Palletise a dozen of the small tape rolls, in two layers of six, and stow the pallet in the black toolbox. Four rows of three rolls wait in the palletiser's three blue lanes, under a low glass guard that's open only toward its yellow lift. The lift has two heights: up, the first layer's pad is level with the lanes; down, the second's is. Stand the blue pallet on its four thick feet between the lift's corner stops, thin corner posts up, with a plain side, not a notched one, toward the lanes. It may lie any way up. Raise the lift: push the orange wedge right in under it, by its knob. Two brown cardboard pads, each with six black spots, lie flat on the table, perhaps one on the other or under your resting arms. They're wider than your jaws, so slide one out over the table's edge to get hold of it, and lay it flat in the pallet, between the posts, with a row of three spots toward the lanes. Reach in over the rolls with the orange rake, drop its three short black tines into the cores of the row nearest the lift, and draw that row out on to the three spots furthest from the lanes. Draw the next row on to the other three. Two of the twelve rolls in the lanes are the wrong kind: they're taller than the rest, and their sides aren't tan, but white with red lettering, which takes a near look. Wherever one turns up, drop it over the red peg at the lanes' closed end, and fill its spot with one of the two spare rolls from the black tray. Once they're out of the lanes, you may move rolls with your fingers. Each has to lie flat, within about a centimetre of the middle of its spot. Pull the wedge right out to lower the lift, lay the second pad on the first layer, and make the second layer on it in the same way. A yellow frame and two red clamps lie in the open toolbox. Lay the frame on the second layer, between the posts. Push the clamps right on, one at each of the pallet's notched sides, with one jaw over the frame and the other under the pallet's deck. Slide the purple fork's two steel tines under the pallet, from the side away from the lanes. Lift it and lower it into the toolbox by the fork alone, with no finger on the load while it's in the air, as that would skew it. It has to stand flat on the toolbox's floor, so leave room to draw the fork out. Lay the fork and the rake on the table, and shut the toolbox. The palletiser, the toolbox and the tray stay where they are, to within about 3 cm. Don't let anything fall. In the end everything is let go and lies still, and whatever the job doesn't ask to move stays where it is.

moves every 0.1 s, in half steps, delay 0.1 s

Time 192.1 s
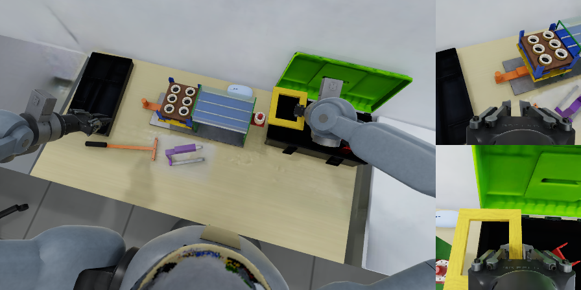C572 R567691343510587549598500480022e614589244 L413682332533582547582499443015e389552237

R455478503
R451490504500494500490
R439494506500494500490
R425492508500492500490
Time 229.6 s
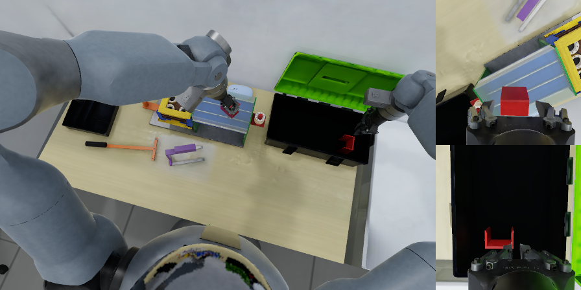C572 R625718332500600500527500596014e612598254 L504679340518597519429499570070e434550283

L507522502
L506516505
L504512505
L503512503
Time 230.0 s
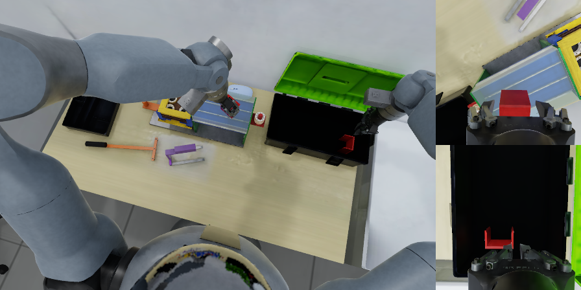C572 R625718332500600500527500596014e612598254 L505684341518597519429500570070e434553287

L503512503e493514517
L503512503e489516518
L504510501
L502506501
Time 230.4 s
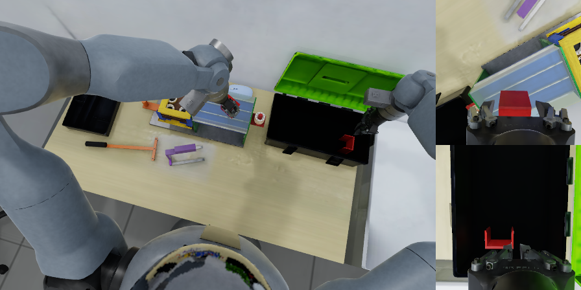C572 R625718332500600500527500596014e612598254 L505686341518597519429499570070e433555289

hold
hold
hold
L502500501500500500460
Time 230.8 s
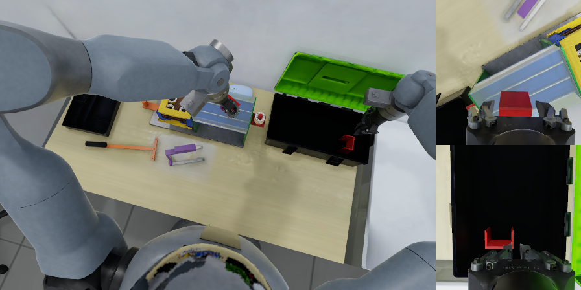C572 R625718332500600500527500596014e612598254 L505686341518597519429499570070e433555290

L501500502500500500460
L500500500500500500460
L499500498500500500460
L499500498500500500460
